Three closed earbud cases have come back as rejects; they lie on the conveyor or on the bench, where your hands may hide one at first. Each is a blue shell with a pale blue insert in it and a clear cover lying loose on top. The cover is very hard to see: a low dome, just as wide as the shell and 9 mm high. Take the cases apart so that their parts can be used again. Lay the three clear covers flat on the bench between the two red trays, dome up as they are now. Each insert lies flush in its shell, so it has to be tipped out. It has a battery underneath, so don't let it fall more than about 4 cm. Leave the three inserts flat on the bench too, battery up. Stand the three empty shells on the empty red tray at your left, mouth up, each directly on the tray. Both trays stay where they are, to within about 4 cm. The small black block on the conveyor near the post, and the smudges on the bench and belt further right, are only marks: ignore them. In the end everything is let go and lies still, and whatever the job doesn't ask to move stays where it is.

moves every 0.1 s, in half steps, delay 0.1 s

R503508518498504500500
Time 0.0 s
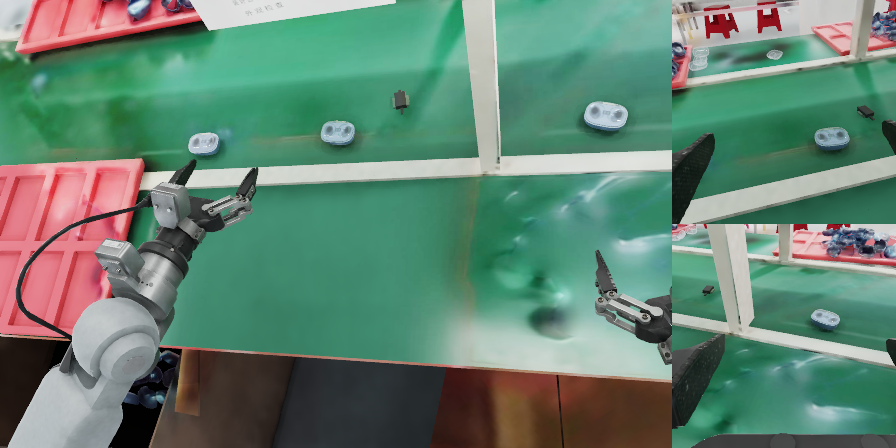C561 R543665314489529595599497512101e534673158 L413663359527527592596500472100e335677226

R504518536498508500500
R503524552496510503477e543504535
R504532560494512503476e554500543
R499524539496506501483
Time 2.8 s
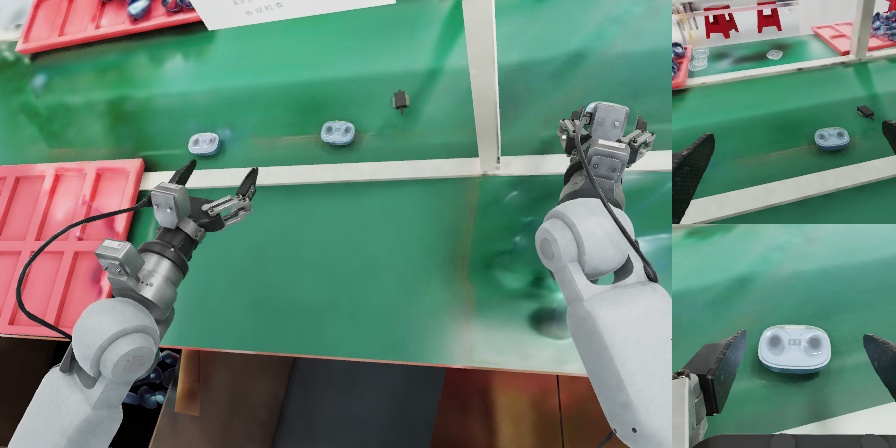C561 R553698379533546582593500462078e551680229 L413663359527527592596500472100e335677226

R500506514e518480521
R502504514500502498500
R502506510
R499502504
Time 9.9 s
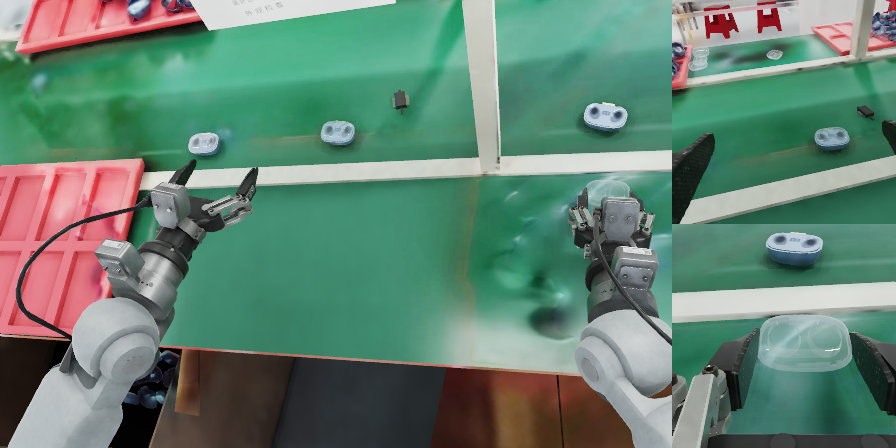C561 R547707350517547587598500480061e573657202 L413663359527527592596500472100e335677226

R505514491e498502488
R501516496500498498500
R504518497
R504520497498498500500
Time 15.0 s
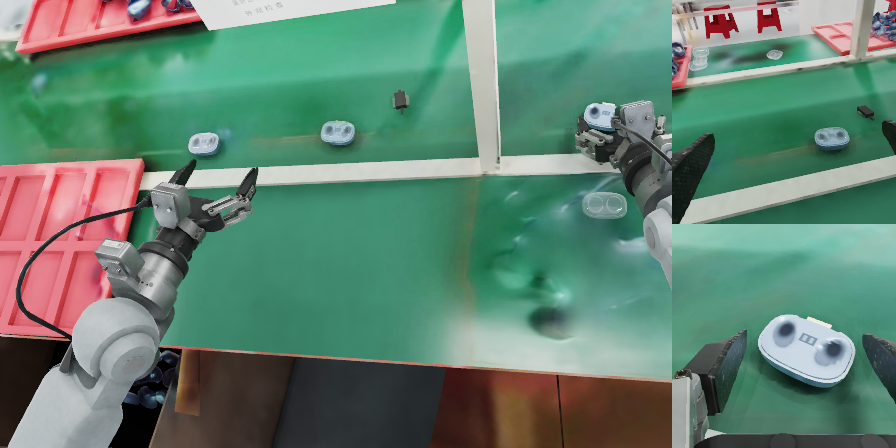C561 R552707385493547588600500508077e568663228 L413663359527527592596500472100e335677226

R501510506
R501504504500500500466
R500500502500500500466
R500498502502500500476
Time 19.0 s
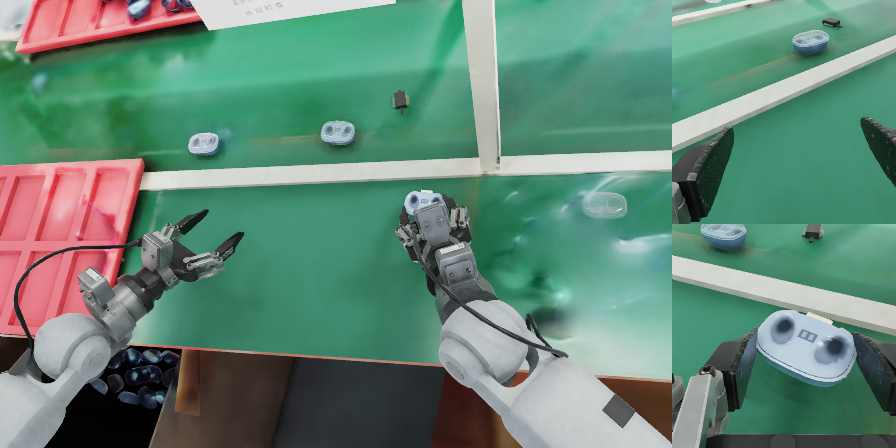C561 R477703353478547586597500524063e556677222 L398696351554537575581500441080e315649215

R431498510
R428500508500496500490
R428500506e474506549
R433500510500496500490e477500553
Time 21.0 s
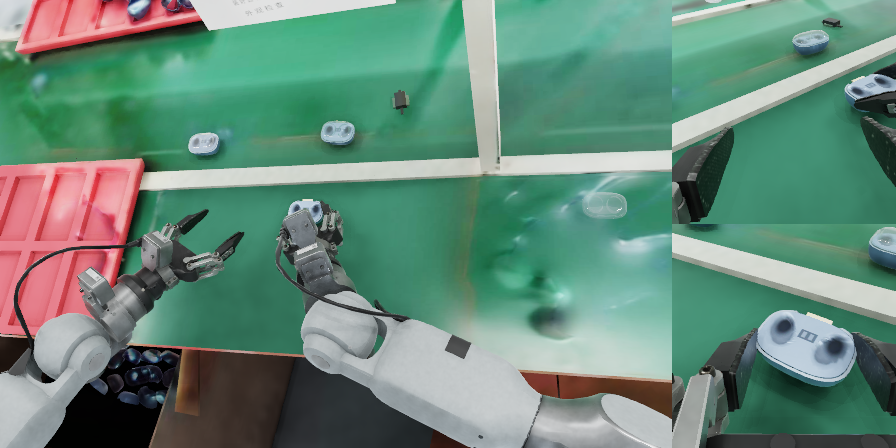C561 R428708358470547583594500534063e532682253 L398696351554537575581500441080e315649215

R498508502
R500504500500500500518e506492509
R500500500500500500518e506492509
R502498502502500500514
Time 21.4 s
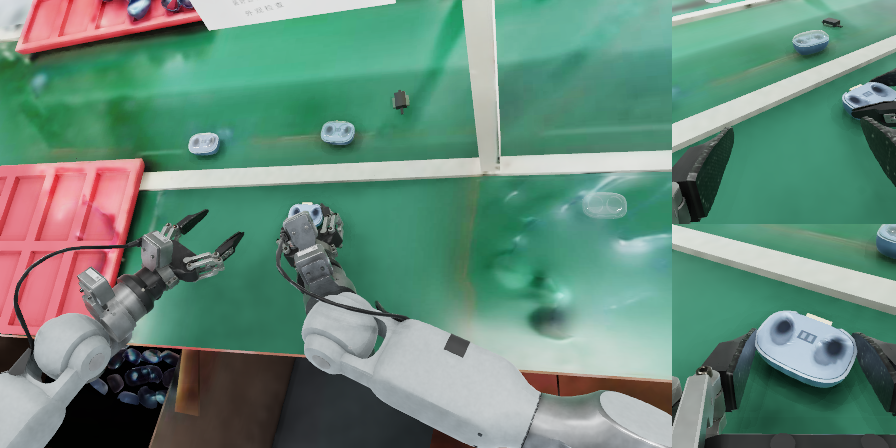C561 R427709358470547583594500534070e532682253 L398696351554537575581500441080e315649215

hold
hold
hold
hold
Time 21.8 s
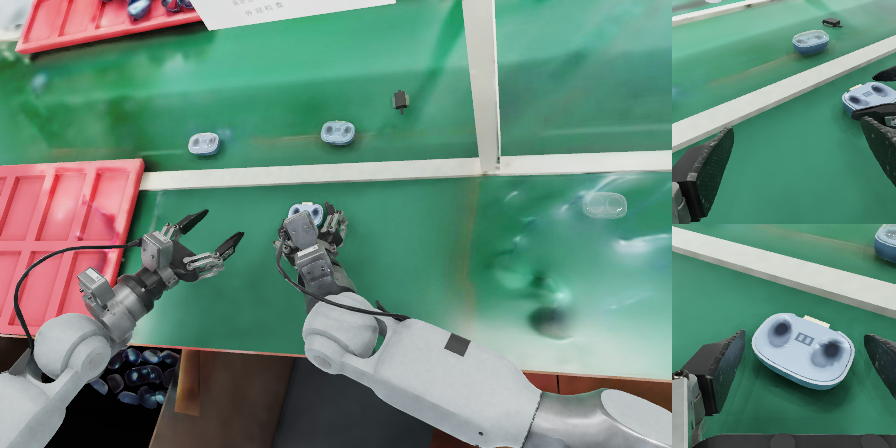C561 R427709358470547583594500534079e534681254 L398696351554537575581500441080e315649215

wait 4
R502486500502494502500
R502470500502488502500
R527460493507478503500 L514502502
R546454484509470507500 L529504505
R572472482509472503500 L544502507
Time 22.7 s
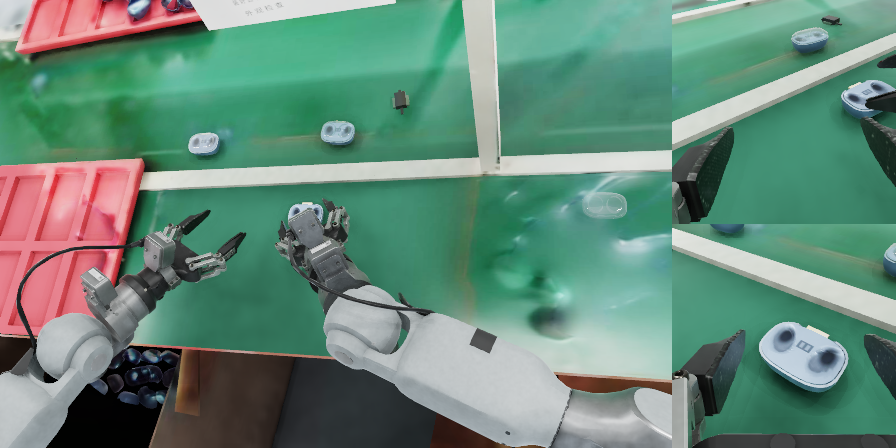C561 R430704356458544579589502547079e543676252 L399697351554538575581501441080e316650216

R567480478509474505500 L552502507
R557490480509480503500 L548500506
R553498481506482501500 L558500506
R545498480505482503500 L566502509
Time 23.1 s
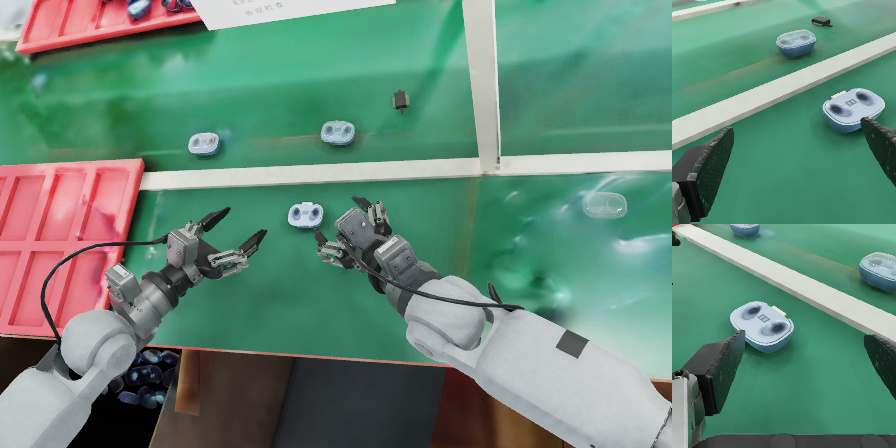C561 R442701351443538572579501562079e561664244 L408699353554538575581501442080e319657219

R549500488504486501500 L568502508
R528502495502492500500 L539498505
R520500499502496500500e509496484 L531496505
R515496495502494502500e507498485 L532500507
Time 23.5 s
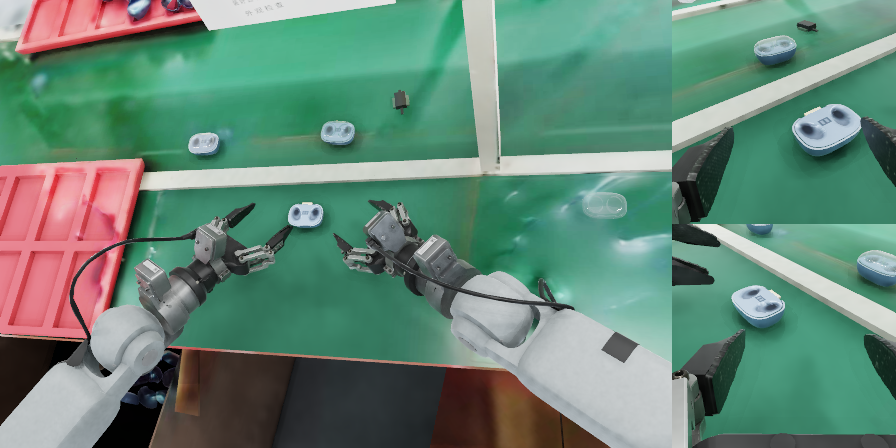C561 R449701348435536568572500569079e568658239 L418700354554538575581500441080e324664223

R522500496502496502500 L535498504
R518502499502496500500 L527498505
R512502498 L521498504
R507500503 L517498503
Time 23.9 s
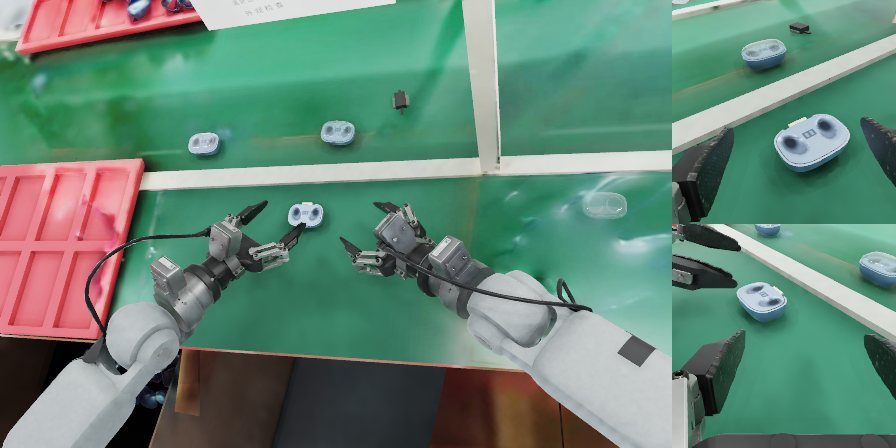C561 R452701347433535565570500572079e569657237 L424700354554538575581500441080e327668225

R502498502 L515500504
R500496502 L515500504
L515500504
L515500506
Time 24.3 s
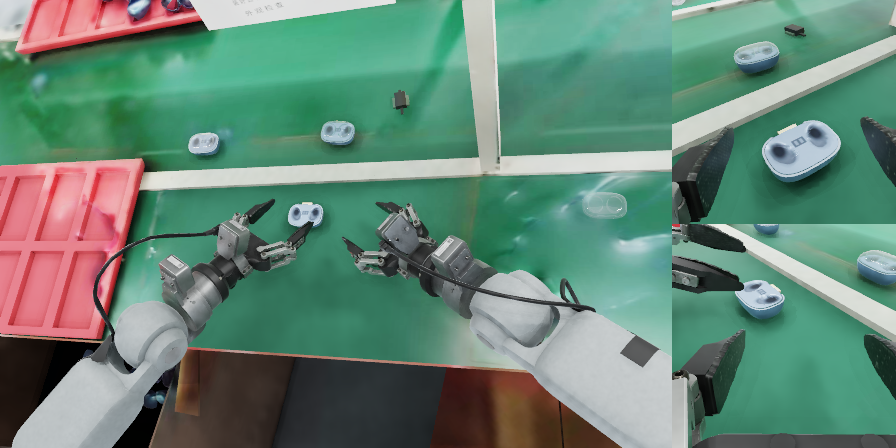C561 R453701347433535565570500572079e569657237 L427700355554537575581500441080e329670226

L511498504
L505498503
hold
hold
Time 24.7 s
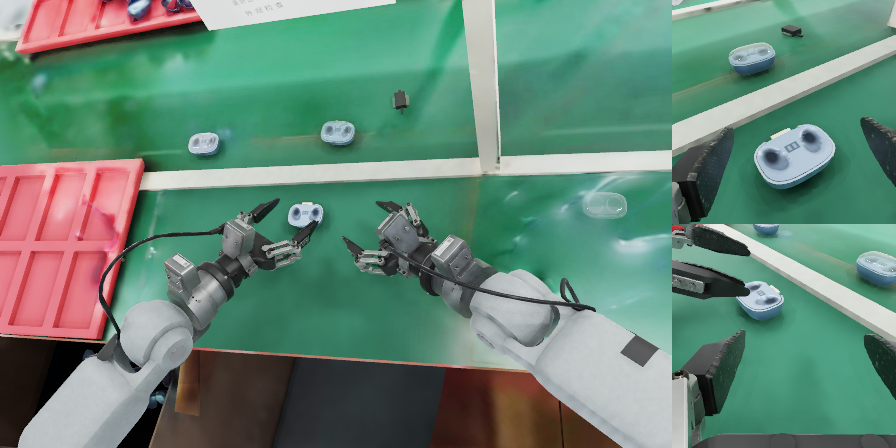C561 R453701347433535566570500572079e569657237 L429701355554537575581500441080e330672227

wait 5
L501510504
L503520506
L505526505
L505524505
L505520505
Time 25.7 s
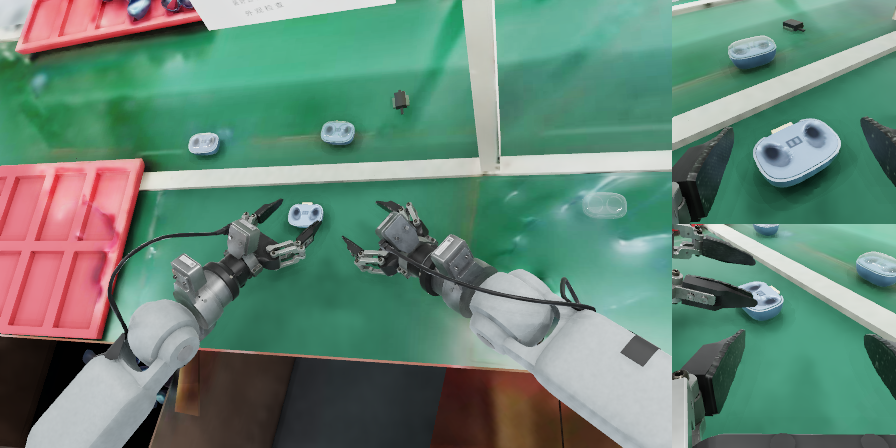C561 R453701347433535566570500572079e569657237 L429704356554537575581500442080e332673227

L503516504
L505514503
L503514504
L505512503
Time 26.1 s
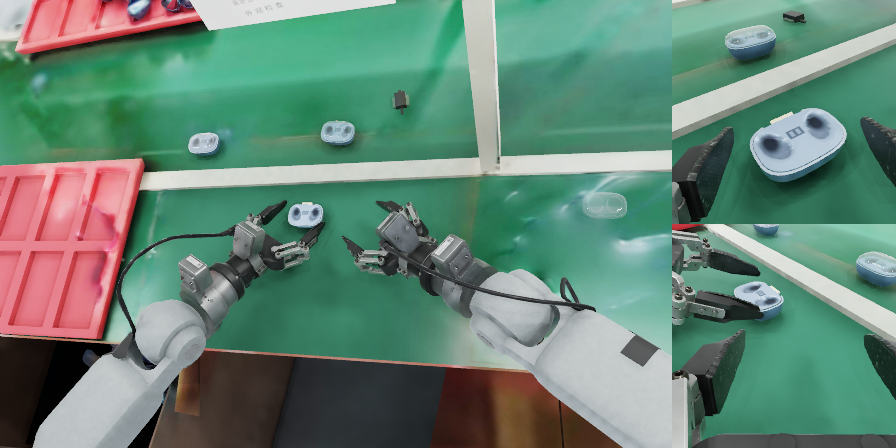C561 R453701347433535566570500572079e569657237 L430708357554537575581500442080e333674228

L503512504
L502506502500500500464
L502502500500500500464
L502498500500500500474
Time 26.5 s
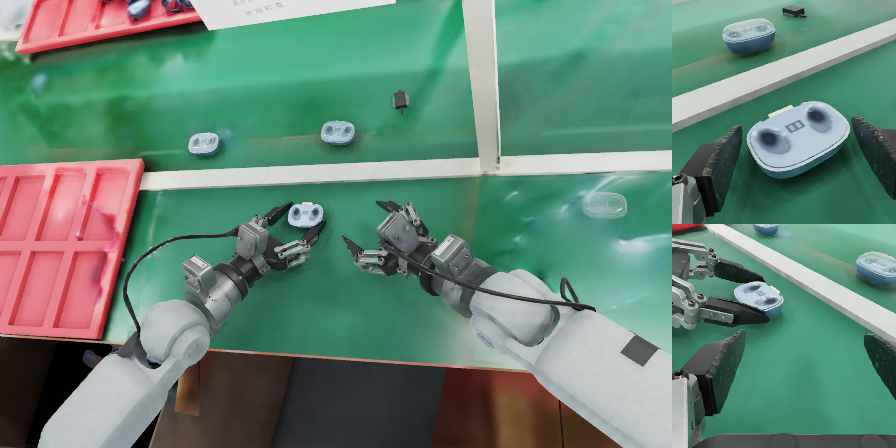C561 R453701347433535566570500572079e569657237 L430710358554538575581500442066e334675228

L502498500500500500482
L502498500500500500482
L502498498500502498482
hold
hold
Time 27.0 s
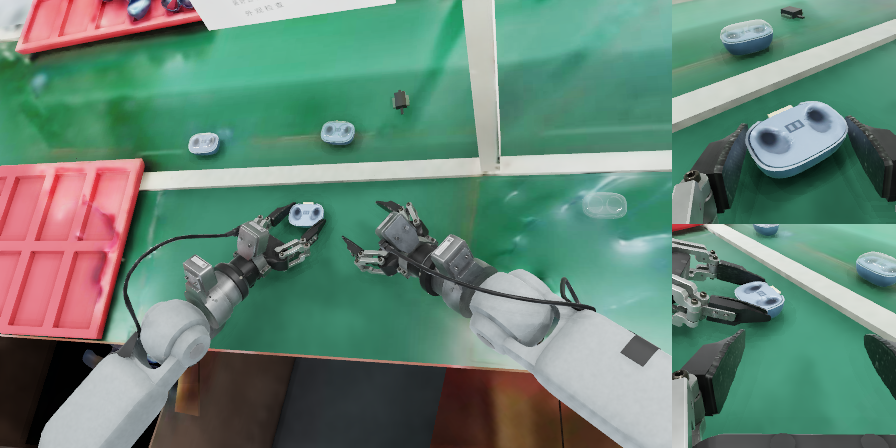C561 R453701347433535566570500572079e569657237 L430709358554537575581500441062e334675228

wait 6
L500482500496500503490
L500462500493500505490
R492506510 L501462504523518539490
R481510518 L503476506553538570490
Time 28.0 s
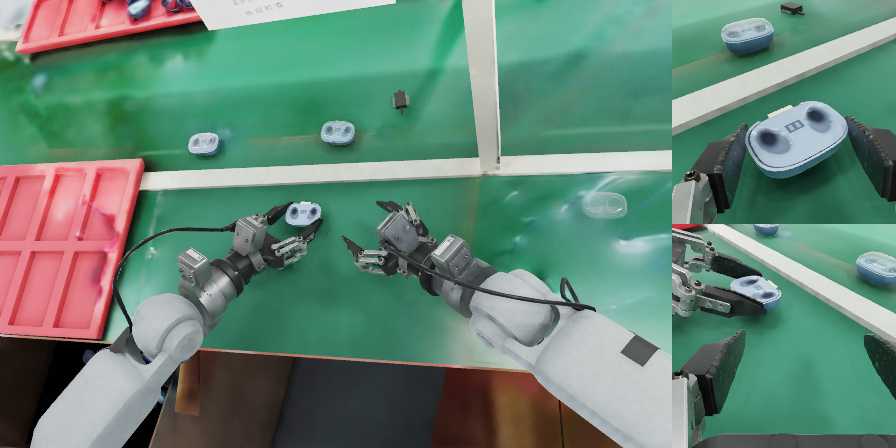C561 R452701348433534566570500572079e569658237 L430706358553541574579506439062e332672230

R468518528 L506500497556546580490
R467522532 L507502495551542572490
R477518522 L504502497532526543490
R485516519 L506500497527522536490
